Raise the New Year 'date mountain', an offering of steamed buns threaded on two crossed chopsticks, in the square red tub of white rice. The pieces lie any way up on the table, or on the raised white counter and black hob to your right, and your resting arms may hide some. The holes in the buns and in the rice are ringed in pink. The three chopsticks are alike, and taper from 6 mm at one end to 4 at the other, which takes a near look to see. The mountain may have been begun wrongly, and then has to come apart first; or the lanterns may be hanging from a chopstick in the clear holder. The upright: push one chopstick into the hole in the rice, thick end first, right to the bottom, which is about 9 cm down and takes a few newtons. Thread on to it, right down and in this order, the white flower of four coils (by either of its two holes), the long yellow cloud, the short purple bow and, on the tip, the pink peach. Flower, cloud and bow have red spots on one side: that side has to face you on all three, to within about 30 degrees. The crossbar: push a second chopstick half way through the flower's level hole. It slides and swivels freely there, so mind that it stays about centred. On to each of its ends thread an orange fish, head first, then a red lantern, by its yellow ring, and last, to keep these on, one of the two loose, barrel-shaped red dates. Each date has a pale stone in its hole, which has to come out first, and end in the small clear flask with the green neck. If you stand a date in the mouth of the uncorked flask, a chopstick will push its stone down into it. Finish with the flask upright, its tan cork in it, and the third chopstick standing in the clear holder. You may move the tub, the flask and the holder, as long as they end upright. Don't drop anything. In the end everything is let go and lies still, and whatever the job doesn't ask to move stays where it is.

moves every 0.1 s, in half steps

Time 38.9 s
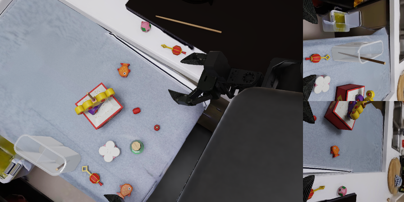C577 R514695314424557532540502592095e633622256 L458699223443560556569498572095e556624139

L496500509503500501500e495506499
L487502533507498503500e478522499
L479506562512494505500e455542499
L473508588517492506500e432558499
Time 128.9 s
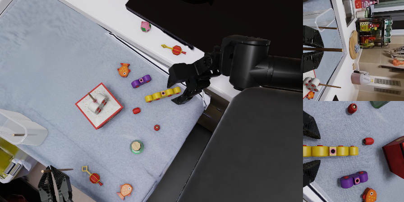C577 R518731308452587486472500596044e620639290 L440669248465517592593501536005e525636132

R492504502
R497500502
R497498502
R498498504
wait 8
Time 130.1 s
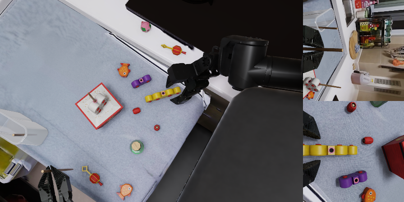C577 R517732308452587486472500596044e620639291 L440669248465517592593501536005e525636132

R500500500500500500460
R500500500500500500460
R500500500500500500466
R500500500500500500479
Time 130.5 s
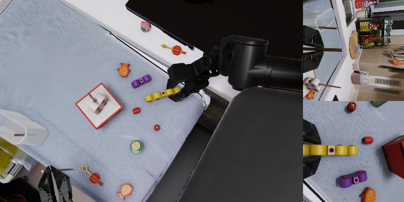C577 R517731308452587486472500596022e620639291 L440669248465517592593501536005e525636132

R500500500500500500479
R500500500500500500479
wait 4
R500486500
R500474500
R497456499
R498450497500498500490
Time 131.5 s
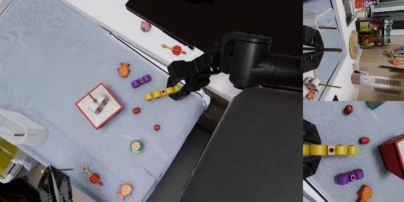C577 R517726308452587486472500596022e620639292 L440669248465517592593501536005e525636132

R478440494500490500490
R464438494500486500490
R432420492502476503490
R416410487502470503490
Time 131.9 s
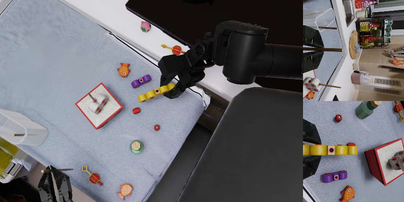C577 R509713306456587479461502592022e615639301 L440669248465517592593501536005e525636132

R402400491503468505490
R400400492503468505490
R401398494506468506490
R401398494506468506490
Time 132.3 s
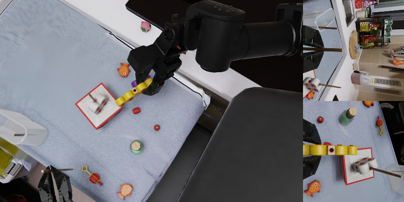C577 R492694302461587470441501581022e596640319 L440669248465517592593501536005e525636132

R401398494503468505490
R402400496502470503490
R405402496505470504490
R406402491503470505490
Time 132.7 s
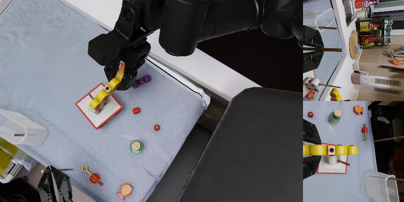C577 R475676300468587462424501565022e573634332 L440669248465517592593501536005e525636132

R421420493502476503490
R434436495502482503490
R459472494501488502490
R476496495501492502490
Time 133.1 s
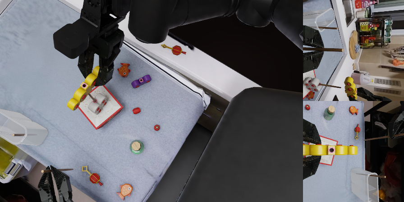C577 R464666299471587459417499556022e559628335 L440669248465517592593501536005e525636132

R492514495
R498516497
R502512496
R504508495
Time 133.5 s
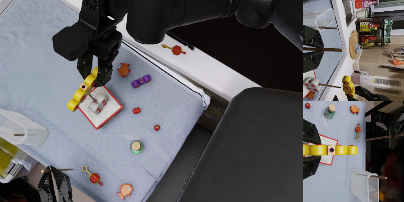C577 R463668299471587459417498555022e559629334 L440669248465517592593501536005e525636132

R501504495
R500502496
R501502497
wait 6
R501504497
R501508497
R501512497497500499490
R501512497
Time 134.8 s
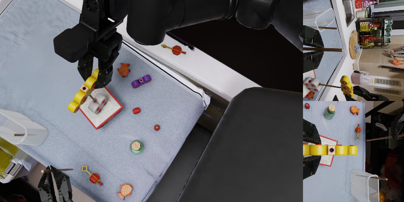C577 R463670299472586458417499555022e559629334 L440669248465517592593501536005e525636132

R502508499
R500506500
R500506500
R500506500
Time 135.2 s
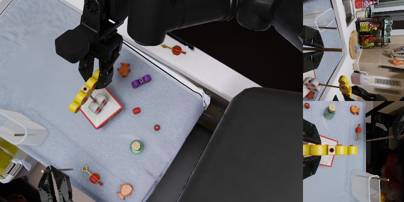C577 R463671299472586458417499555022e560630334 L440669248465517592593501536005e525636132

R500508500
R500512500
R499514498
R499514498
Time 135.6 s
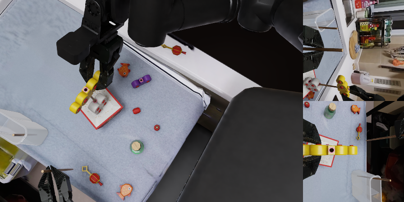C577 R463673299472586458417499555022e560631333 L440669248465517592593501536005e525636132

R499508498
hold
hold
hold
R500508500
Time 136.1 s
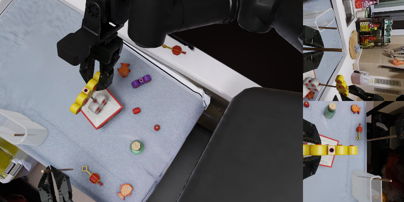C577 R463674299472586458417499555022e560631333 L440669248465517592593501536005e525636132

R500514500
R500530500
R500542500
R503554498
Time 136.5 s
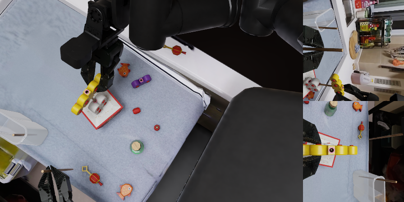C577 R463680299471586458417499555022e562633331 L440669248465517592593501536005e525636132

R503560498
R503556498
R503548498
R503534498
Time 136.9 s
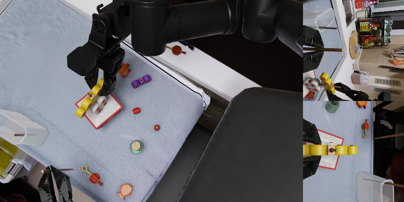C577 R463690299471586458417499555022e563636329 L440669248465517592593501536005e525636132

R503526498
R502516499
R502512499
R502506499
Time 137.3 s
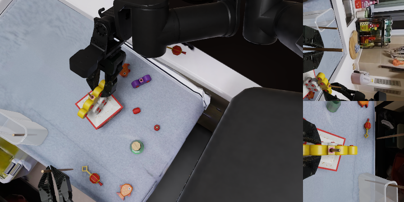C577 R463693299471586458417499555022e564637328 L440669248465517592593501536005e525636132

hold
hold
hold
R500500500500500500523
R500500500500500500523
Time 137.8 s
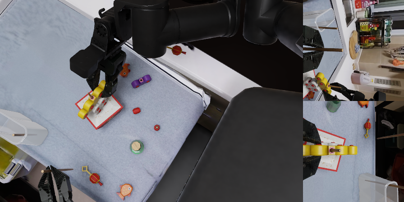C577 R463694299471586458417499555029e564637328 L440669248465517592593501536005e525636132

R500500500500500500521
R500500500500500500509
hold
hold
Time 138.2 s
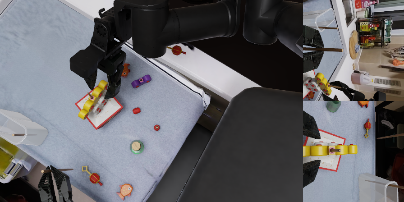C577 R463694299471586458417499555044e564637328 L440669248465517592593501536005e525636132

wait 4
R503488505
R507476512
R512456523
R514442531
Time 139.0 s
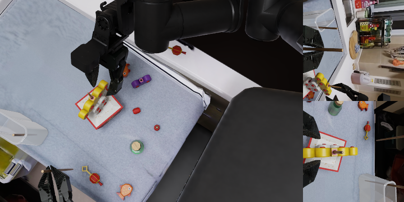C577 R465688301472586457417501555044e566635330 L440669248465517592593501536005e525636132

R521454532501510502500
R526470529501516502500
R556494532500524500500
R578506545500530500500
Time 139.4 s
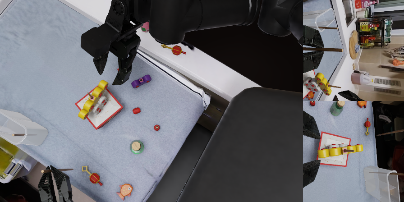C577 R473683308465586462425499566044e575634331 L440669248465517592593501536005e525636132

R592528550501530497500
R596544548501528497500
R592566541498526497500
R585580538498526497500
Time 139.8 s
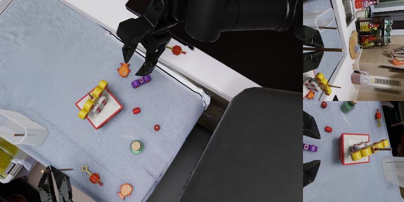C577 R489692318458586470440498580044e595634326 L440669248465517592593501536005e525636132

R577600531498524497500
R569614526498522497500
R556610516497518495500
R541598510497516495500
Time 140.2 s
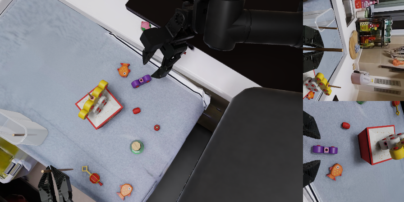C577 R500712323455586476451499587044e606637317 L440669248465517592593501536005e525636132

R523572507499512498500
R515554505499508498500
R508534505
R505522501
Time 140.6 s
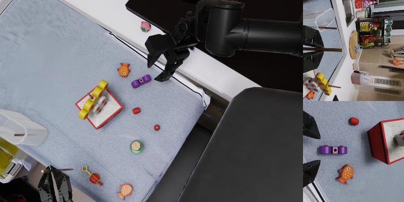C577 R502722324455586478455500589044e607639313 L440669248465517592593501536005e525636132

R501510502
R501504502
hold
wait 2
R496508500
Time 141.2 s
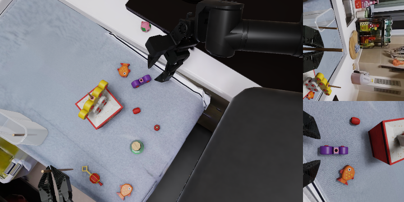C577 R502723324455586478455500589044e606639313 L440669248465517592593501536005e525636132

R492516498500502500500
R486528492
R479538489
R479534489
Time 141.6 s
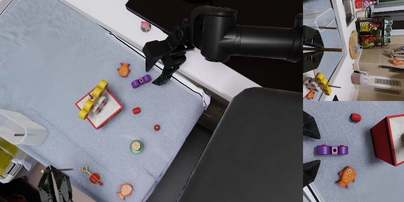C577 R500730322455587478456500590044e603642311 L440669248465517592593501536005e525636132

R482526492
R486516497
R492510498
R495504499
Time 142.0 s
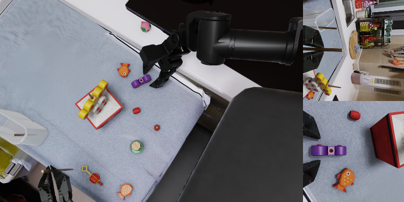C577 R498733321455586478456500590044e601643311 L440669248465517592593501536005e525636132

R496502500
hold
hold
hold
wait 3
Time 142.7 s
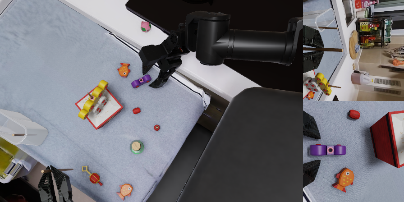C577 R497733321455586478456500590044e600644311 L440669248465517592593501536005e525636132

R500500500501500502460
R500500500501500502460
R504500500500500500466
R503500501499500498479
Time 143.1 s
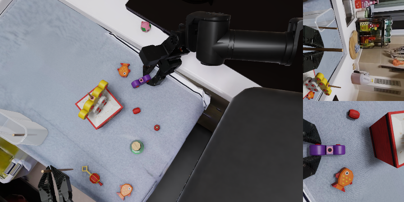C577 R497733321454586478456499590022e601644310 L440669248465517592593501536005e525636132

R503500501499500498479
R503500501500500500479
hold
hold
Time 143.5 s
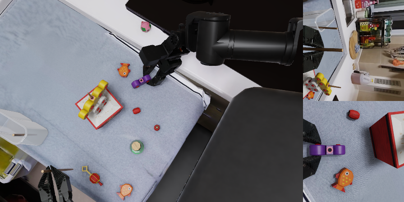C577 R497733321454586478456499590022e601643311 L440669248465517592593501536005e525636132

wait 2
R501486502
R501472502
R497438499
R496414498
